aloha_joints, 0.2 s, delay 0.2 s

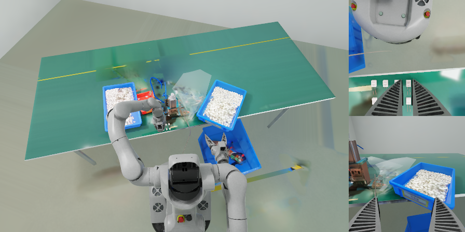R joints -129 2 8 -163 4 -16 6, 332 -256 172, 92 1 -38, 2 -100 2, 119. L joints -59 26 142 -92 3 -25 -43, 472 133 16, 0 0 -100, -10 99 0, 19. Camera -187 48 1417, 48 -2 -87, -5 -100 -1
[-1.030, 0.455, 2.477, -1.603, 0.055, -0.436, -0.747, 0.16, -2.247, 0.041, 0.142, -2.844, 0.070, -0.285, 0.111, 0.99]

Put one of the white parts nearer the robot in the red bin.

[-1.029, 0.455, 2.481, -1.603, 0.058, -0.433, -0.745, 0.13, -2.247, 0.041, 0.142, -2.844, 0.070, -0.285, 0.111, 0.99]
